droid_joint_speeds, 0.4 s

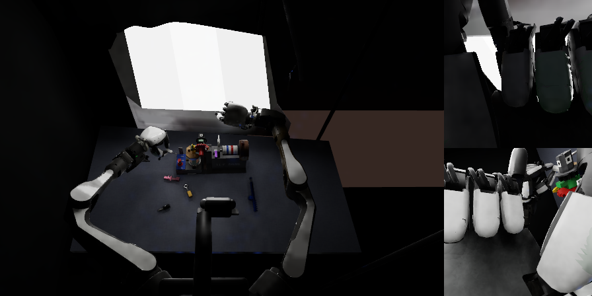R joints -8 -101 141 98 -72 156, 651 -41 236, 29 43 -85, -8 -88 -47, 58, tips 28 115 72, 31 33 77, 19 75 5, 35 73 -7, 50 72 -24. L joints 36 -61 93 27 -28 14, 565 234 111, 1 -75 -66, 95 -20 24, 10, tips 39 -95 64, 37 -58 67, 19 -76 8, 34 -73 -5, 46 -74 -24. Camera -130 -3 1137, 57 -1 -82, 0 -100 2

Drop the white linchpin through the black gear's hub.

[0.00, 0.00, 0.00, 0.00, 0.00, 0.00, 0.32, 0.000, 0.000, 0.000, 0.000, 0.000, 0.000, 0.000, 0.000, 0.000, 0.000, 0.000, 0.000, 0.000, 0.000, 0.000, -0.69, -0.14, -0.04, 1.30, -0.07, 0.07, 1.00, 0.000, 0.000, 0.000, 0.000, 0.000, 0.000, 0.000, 0.000, 0.000, 0.000, 0.000, 0.000, 0.000, 0.000, 0.000]
